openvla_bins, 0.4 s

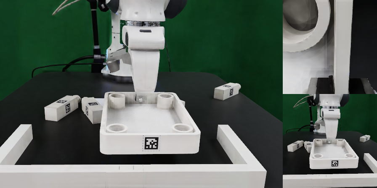R -3 4 613, -3 95 30, -8 -30 95, 6. Camera 239, 2 -96 -28

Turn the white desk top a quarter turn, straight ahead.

128 143 132 128 128 129 0
